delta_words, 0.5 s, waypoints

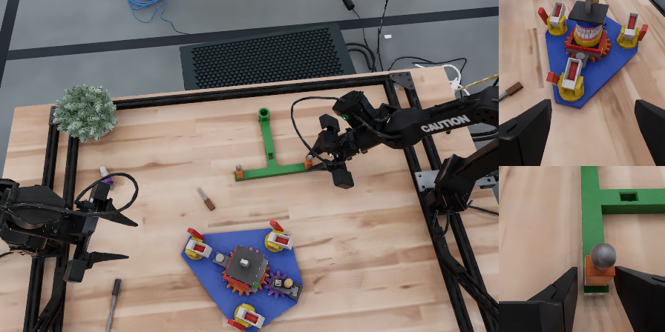R 140 849 393, -70 71 -8, -12 -1 99, 27. L -247 717 170, 80 59 -10, -13 1 -99, 57. Camera 884, -1 91 41, 100 2 0

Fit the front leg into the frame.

R right 25 up 37 near 16 tipaway 1 ccw 2 open 1 L left 9 down 32 away 89 tipaway 27 cw 7 tipleft 18 close 25
